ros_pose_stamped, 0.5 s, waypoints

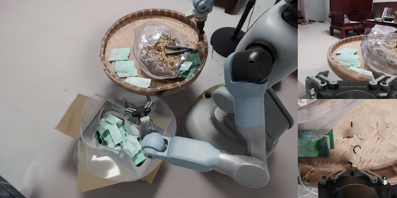R 404 -159 450, -13 -15 -98, 82 -57 -2, 2. L 304 451 546, 87 -37 -32, -38 -92 2, 104. Camera -78 682 1406, 35 -29 -89, -65 -76 -1
right_pose: {position: {x: 0.4041, y: -0.1592, z: 0.4502}, orientation: {x: 0.882, y: 0.460, z: -0.091, w: 0.038}}
right_gripper: {position: 0.0025}
left_pose: {position: {x: 0.3038, y: 0.4513, z: 0.5464}, orientation: {x: 0.797, y: -0.153, z: 0.571, w: 0.121}}
left_gripper: {position: 0.1036}

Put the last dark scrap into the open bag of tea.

right_pose: {position: {x: 0.4302, y: -0.1120, z: 0.5640}, orientation: {x: 0.955, y: 0.286, z: -0.040, w: -0.066}}
right_gripper: {position: 0.0004}
left_pose: {position: {x: 0.2900, y: 0.5462, z: 0.4704}, orientation: {x: 0.913, y: -0.142, z: 0.377, w: 0.072}}
left_gripper: {position: 0.0705}
